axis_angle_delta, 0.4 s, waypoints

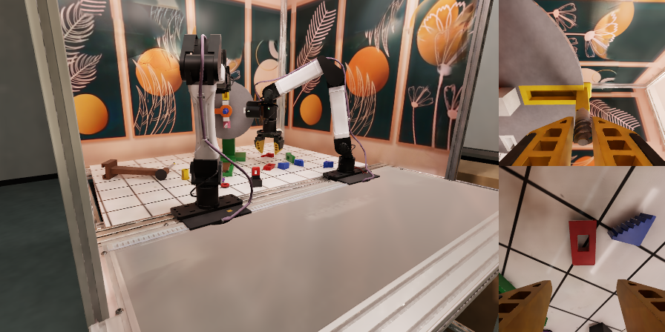R 244 -100 79, 1 1 -100, -86 -50 -1, 59. L 386 34 372, 82 -57 1, 0 2 100, 14. Camera -667 608 328, 80 -54 -26, -55 -83 0

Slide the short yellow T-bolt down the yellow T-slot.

right position: 0.0 0.0 0.0; rotation: 0.04 0.98 -0.17 0.1; gripper: 6.0
left position: 0.2 0.0 1.0; rotation: 0.09 1.00 0.00 0.4; gripper: 2.9
